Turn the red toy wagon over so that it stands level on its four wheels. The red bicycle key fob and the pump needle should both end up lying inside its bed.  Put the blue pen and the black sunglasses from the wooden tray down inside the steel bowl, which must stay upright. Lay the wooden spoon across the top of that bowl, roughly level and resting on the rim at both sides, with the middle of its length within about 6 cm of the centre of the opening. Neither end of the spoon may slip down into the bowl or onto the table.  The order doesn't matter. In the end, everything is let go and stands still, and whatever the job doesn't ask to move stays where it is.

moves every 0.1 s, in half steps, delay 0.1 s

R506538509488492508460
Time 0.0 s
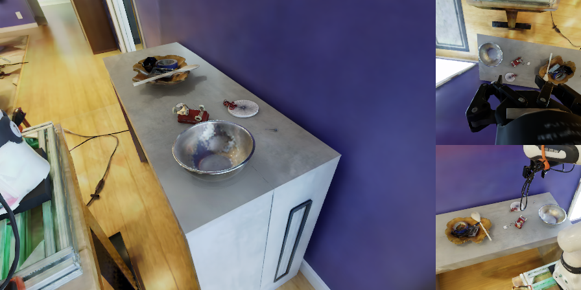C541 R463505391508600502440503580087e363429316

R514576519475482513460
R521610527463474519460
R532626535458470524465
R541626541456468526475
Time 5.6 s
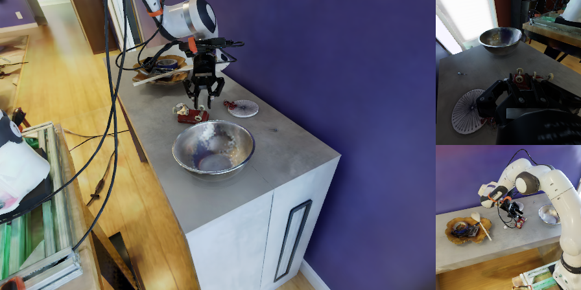C541 R479597407494554416401505511038e435482388

R498504502
R502504502
R504504503
R504502503
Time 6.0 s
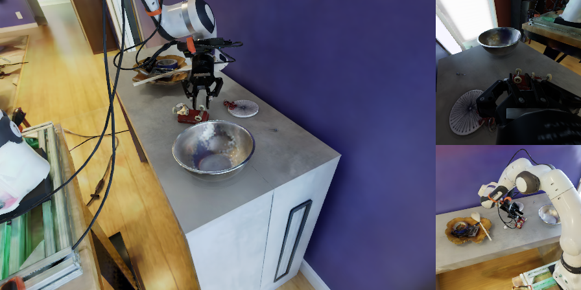C541 R479597407494554416401504510038e435481388

R504502503
R502502502
R501502504
R501502504
R502502502
R502502502
R504502503
R504502503
R502502502
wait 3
R500504500498500502461
R500502500498500502461
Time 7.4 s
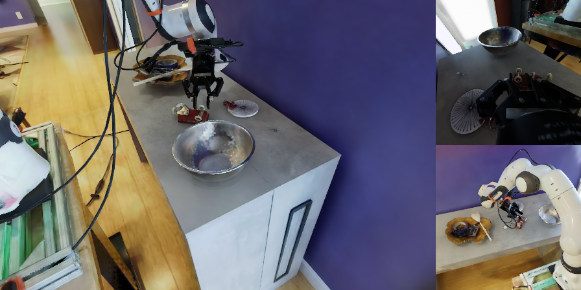C541 R479598407494554416401504511034e436482388

R500500500498500502466
R500496500498500502476
R500496500500500502480
R498496498500500502480
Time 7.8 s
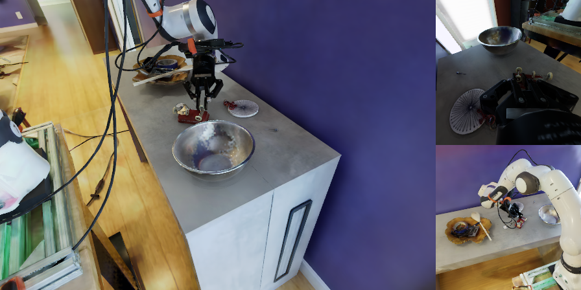C541 R479598407493554416401505511020e436483388

R498496498500500502480
R498496498
R498496498
R498496498
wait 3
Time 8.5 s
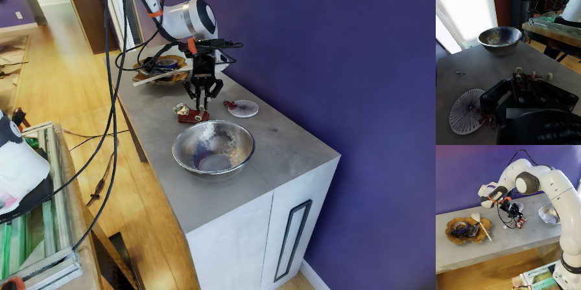C541 R479598407493554416401504511020e436483388

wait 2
R498480498504506491490
R496462497510510484490
R495456495516518471490
R490454490520524463490
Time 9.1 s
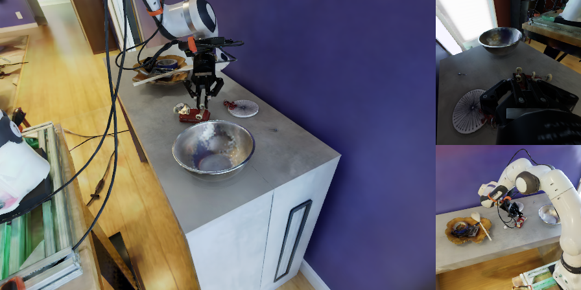C541 R480596408494555417401508513020e435480387

R485460485525528456490
R482466480528530455490
R479470475528530453490
R477470473528530453490
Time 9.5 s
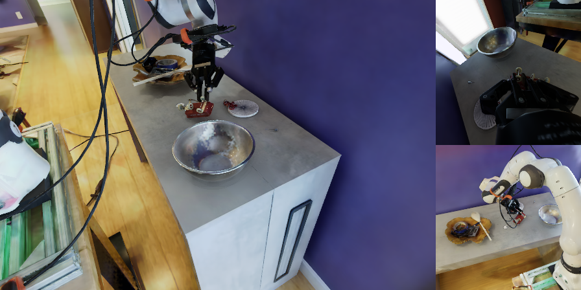C541 R481591408496565424407525527020e433469383

R475472472528530455490
R473476474528530455490
R473482474528530455490
R474488476528532455490
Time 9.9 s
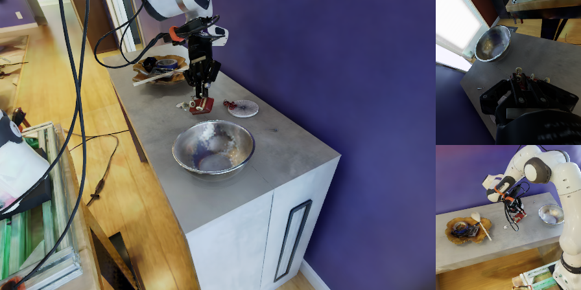C541 R481588407500573431417538540020e430460378

R476492477528532455490
R478494477528530453490
R480496478528528453490
R482496478527528450490
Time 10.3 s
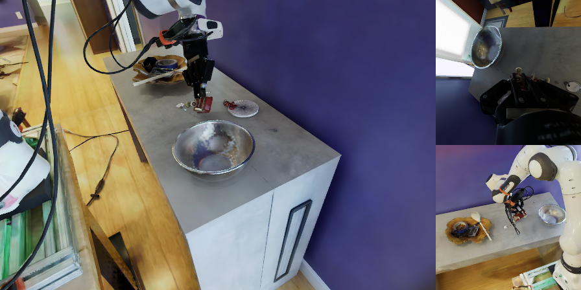C541 R480588406506580440433548557020e426452374

R482496478527528450490
R482494480526528452490
R482498480528526453490
R482500480528526453490
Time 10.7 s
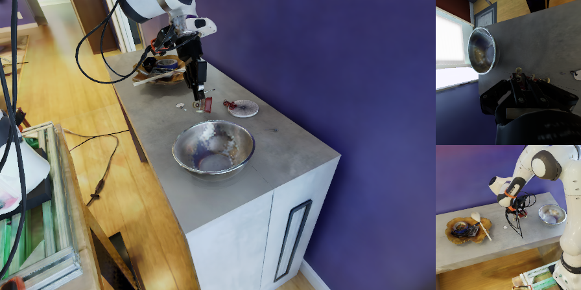C541 R480588404516583447454554571020e422447371

R480502479530526453490
R479506481530528453490
R477506483530528455490
R477508485530528455490
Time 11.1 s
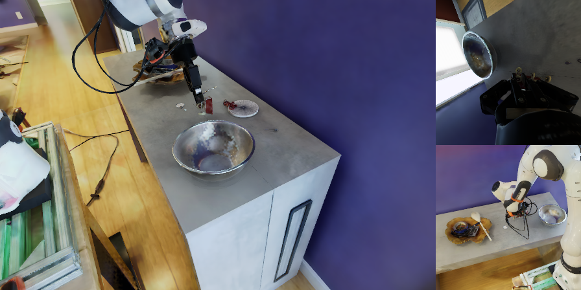C541 R480590403531583454480553582020e418444370

R476508487529526457490
R476510487531526457490
R476510487531526457490
R476510487531528457490
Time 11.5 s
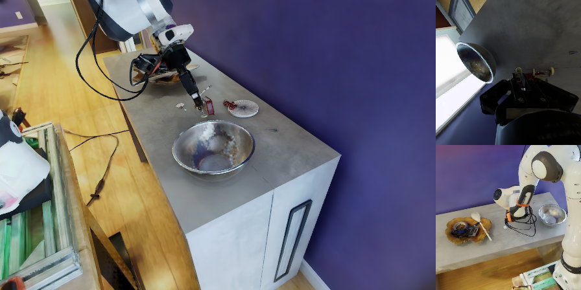C541 R480592401544579459502545589020e415444371

R476512487533528460490
R476516489533526460490
R476520489532526462490
R476524487530526461490
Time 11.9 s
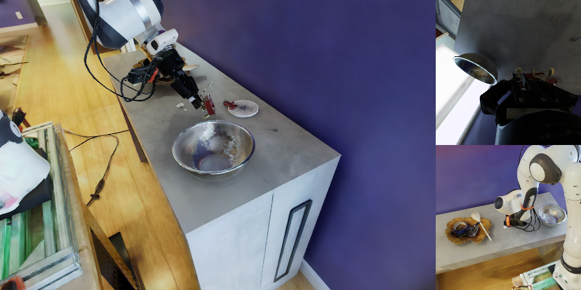C541 R479592401557573462523530593020e413444374

R478526487528526461490
R481526484527526459490
R479534485524526462490
R478542487524524464490
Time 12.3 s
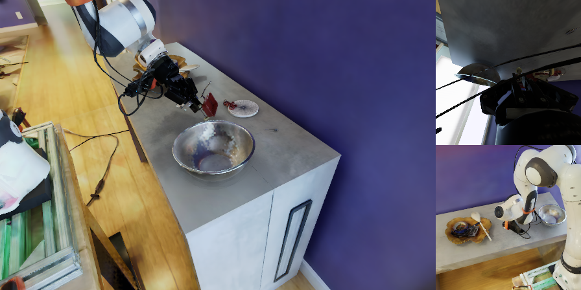C541 R478595400566566463540512591020e410447378

R473550501517516475490
R473554513511508484490
R479544514506504491490
R478542516505502495490
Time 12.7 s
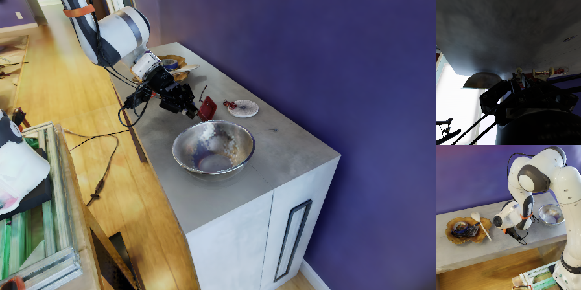C541 R475599400570561462546502589020e407451384

R476542516506502499490e452536545
R477540512505502503490
R476546507507502506490e473530531
R475550503507504507490
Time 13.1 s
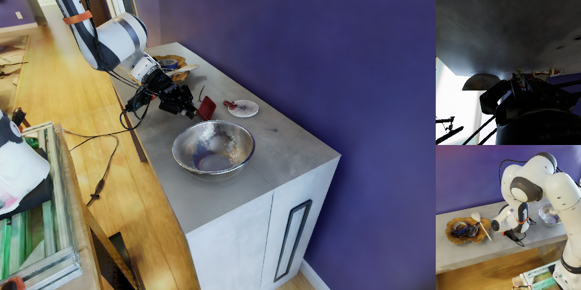C541 R475600403573556462546501589020e400455391

R475554501508504510490
R473558503508502512490
R471564502508502512490
R469568502508502512490e476542536
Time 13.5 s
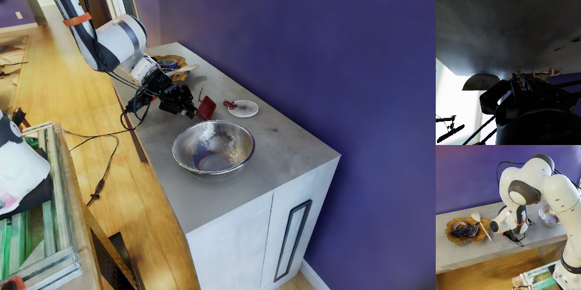C541 R474601403574556461546500589020e398456392

R471568500508502512490e477540534
R474562497506502511490
R479556494506502511490
R484548490506502511490
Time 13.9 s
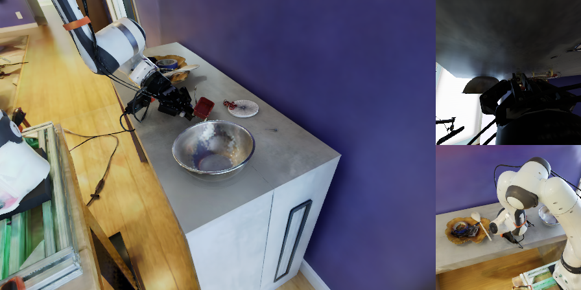C541 R473604404573556462546500589020e395459394

R486542491506502509490
R486536491506502509490
R485530493507502507490
R487522495505502505490
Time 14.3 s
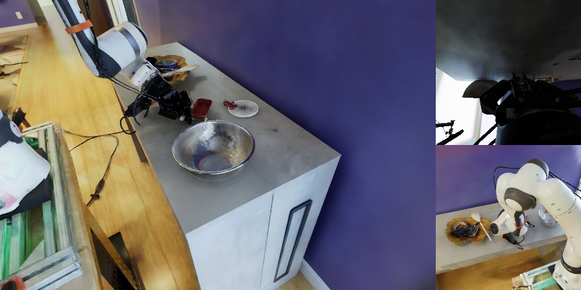C541 R472607404572558462546500589020e395461396

R487520495505502505490
R487520495503502507490
R487520495503502507490
R485520495503500507490
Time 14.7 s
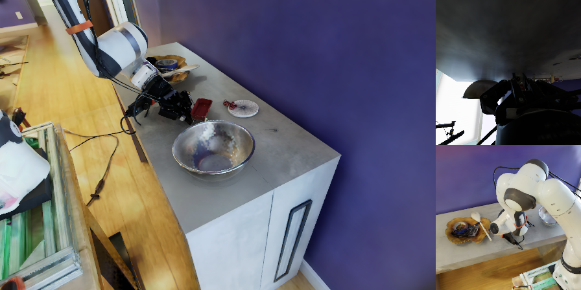C541 R473607404572559462547499588020e395461396

R485520495503500507490
R485520495503500507490
R493506496500500502490
R500492500498498500490
R500492500498498500514
R500492500498498500510e482498500
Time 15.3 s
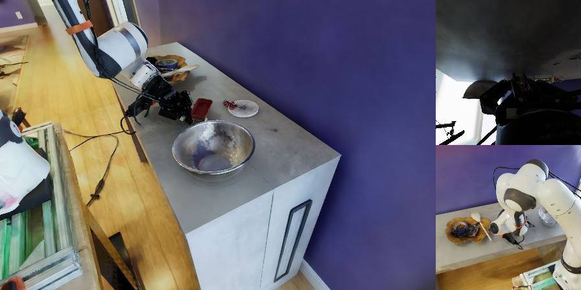C541 R473607404572558462547499588020e395461396

R498492502500498500510e484498501
R495494503
R491494502
R492496500
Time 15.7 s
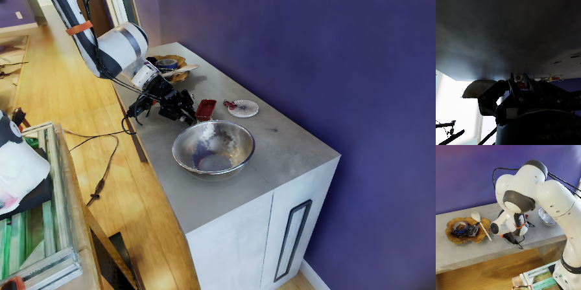C541 R473606404573558462547499588030e393461397

R492496498
R495496497
R495496495
R495496495
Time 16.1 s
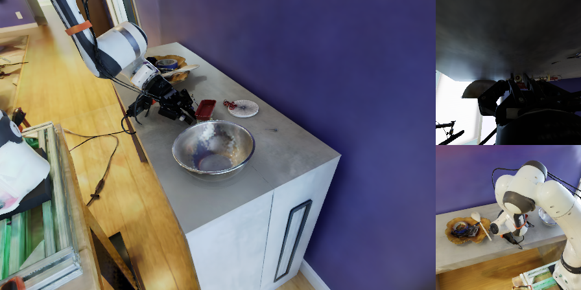C541 R473606404573558463546499589030e392461397

R495496495
R480486506501502506500
R464476517502502509500
R461432523510502520500
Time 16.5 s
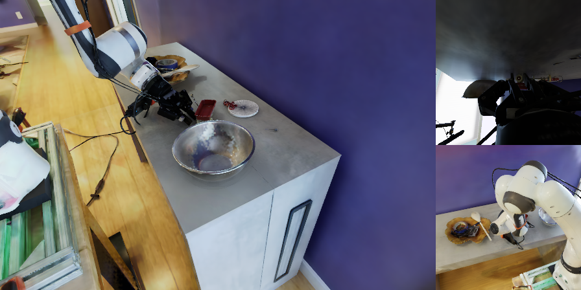C541 R472606404571559462547500588030e392459395

R463390521518500532500e514372384
R495374505519498535500e530362363
R525372489519496535500
R553406470517494536494
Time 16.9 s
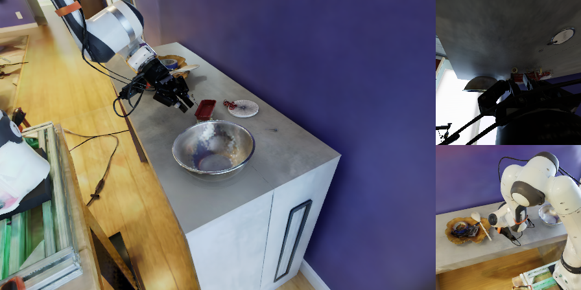C541 R471595408565568466546500589030e394450387

R571442464515492536494
R601472457516488540495
R621488458516486540500
R635496458516484542500
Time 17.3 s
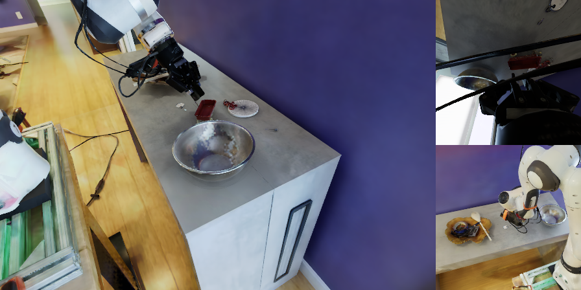C541 R482586403551582475542501591024e403440372

R642496466516484540500
R608498483511486527500
R604500489511486527500
R571504500508488520500
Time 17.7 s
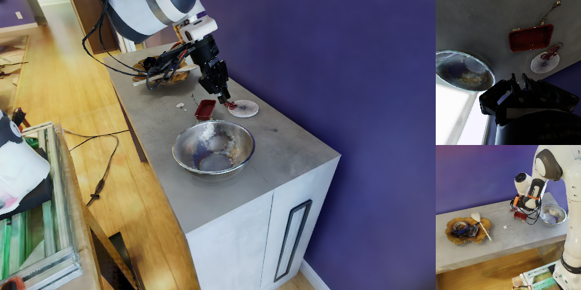C541 R502585395534593486535502594023e417440364

R588508498509486526500
R604512489510486531500
R623518480509486537500
R623532478509488537500
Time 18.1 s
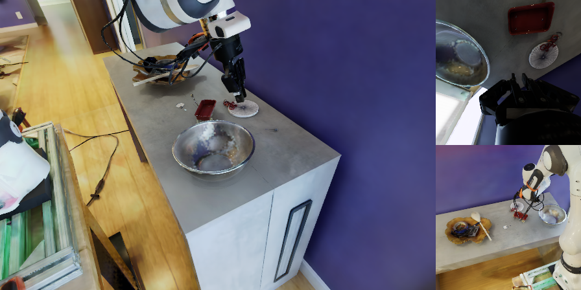C541 R513584393524597493529499596023e426442358

R613546485507488534500
R597570496508490532500
R585586503508490530500
R569586510507492526500
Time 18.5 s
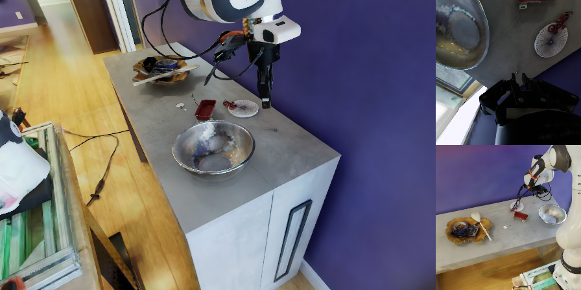C541 R530588387510600499522499598023e440451352

R559578510505494524500
R540556512505498517500
R523534515503500513500
R511518517502502511500
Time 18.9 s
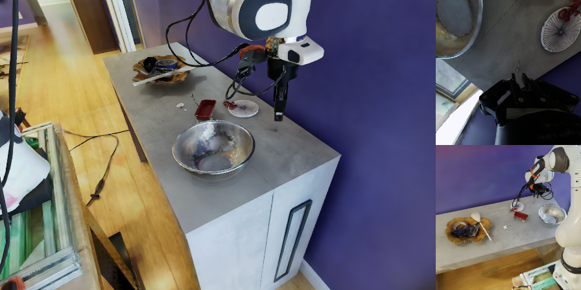C541 R537597386504600501519498598023e448459351

R503508515500502510500
R500506512500502508500
R498506510500502508500
R499508506501502506500
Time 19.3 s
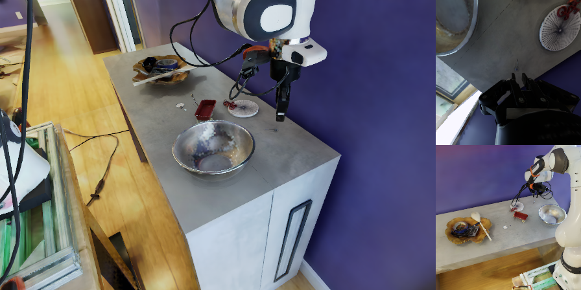C541 R538597388502600502519498598023e449461351

R500510502
R502508500
R500504500
hold
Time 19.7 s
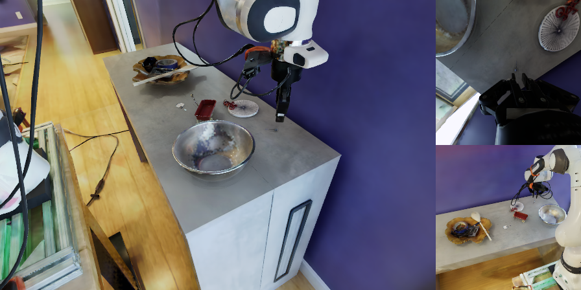C541 R538598388500600502519498598023e451463350

hold
R498496500
R498496500
R498496500
R498496498
R498496498
R498496500
R498496500
R498496498
R498496498
R498496500
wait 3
R496500497
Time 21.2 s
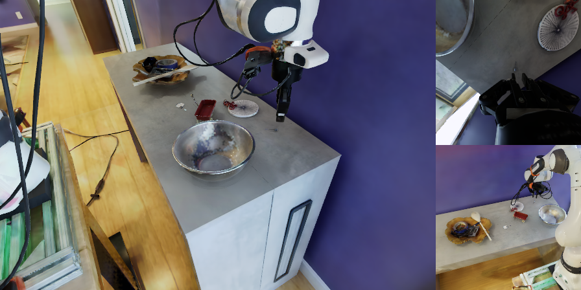C541 R538598389500600502520498598023e451463350

R496500497
R496502497
R493518496498504502500
R491530496498506502500
R491538496500508500500
R495542497
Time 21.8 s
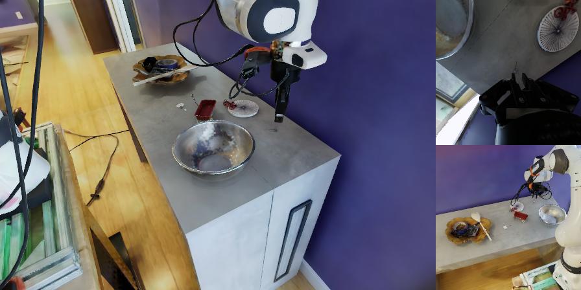C541 R537599389499600502522499598023e451463350

R500544498
R508542500
R512536502
R514536503
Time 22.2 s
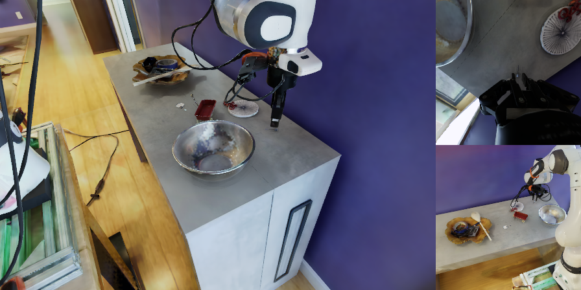C541 R534602388497600501523500597023e451464351

R514534503
R516532503
R516530503
R516528503
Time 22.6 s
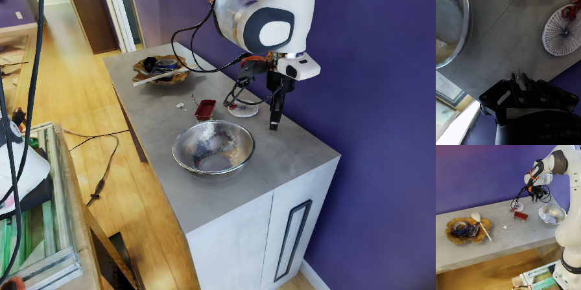C541 R534604388497600501524499597023e452465351

R515526505
R517522506
R518520504
R518520504
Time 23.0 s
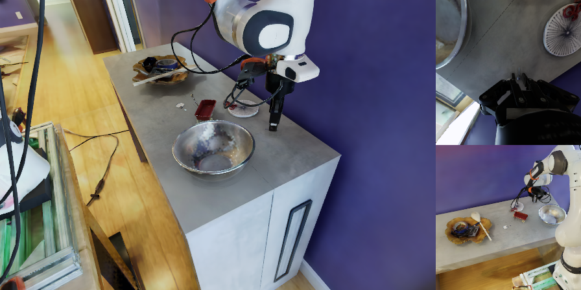C541 R534605388497600501524499597023e452466351

R518520504
R516518503
R512514502
R510506502
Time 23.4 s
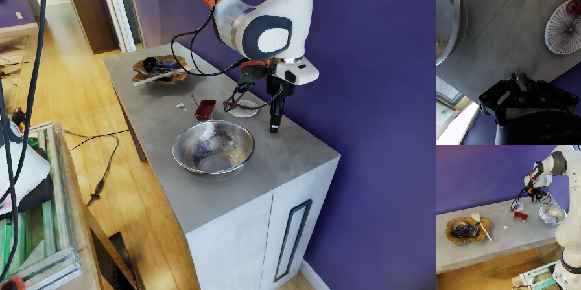C541 R535607388499600502524498597023e453467351

R508500502
R506496501
R504496501
hold
